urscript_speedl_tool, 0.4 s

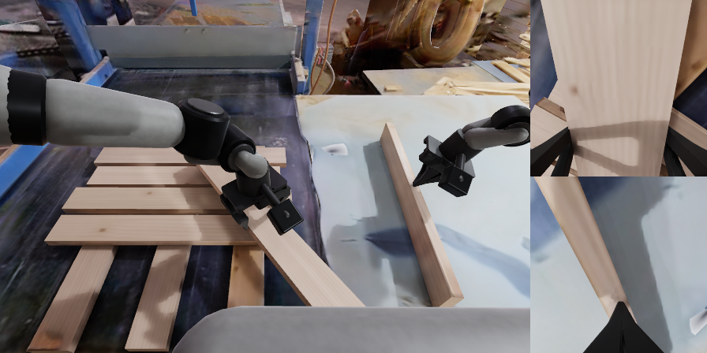R 343 426 404, -33 94 6, -85 -33 41, 0. L -12 426 310, 7 100 -1, -82 5 -57, 67. Base. Camera 505, 0 71 70, 100 0 0

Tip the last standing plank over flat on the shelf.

speedl(in_tool([-0.004, 0.031, -0.009, -0.05, -0.05, 0.03]), a=5) # right
rq_move(255) # right
speedl(in_tool([-0.028, 0.112, -0.005, 0.00, 0.00, -0.31]), a=5) # left
rq_move(181) # left
set_base([0.000, 0.000, -0.009])
